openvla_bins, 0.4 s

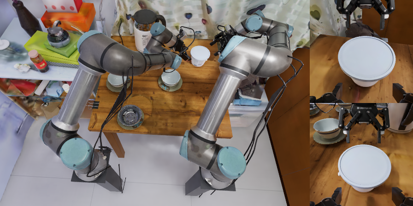R 370 -341 1229, -69 45 57, -14 -86 50, 88. L 219 -313 1234, 68 28 67, 14 85 -50, 87. Camera 981, 1 -51 -86

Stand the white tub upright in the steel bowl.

124 136 139 128 128 128 255 131 131 134 128 128 128 255
